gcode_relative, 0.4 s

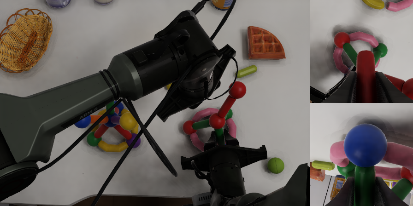R 209 -124 52, 77 -4 -63, -11 97 -21, 17. L 253 -64 185, 13 -15 -98, 66 -72 19, 17. Camera -2 4 805, 36 1 -93, 2 -100 -1

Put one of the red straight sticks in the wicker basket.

T1 G91 G1 X0.0 Y0.0 Z0.0 A0.0 B0.0 C0.0 S5.2
T2 G91 G1 X33.7 Y45.0 Z0.3 A1.7 B0.2 C1.4 S1.3
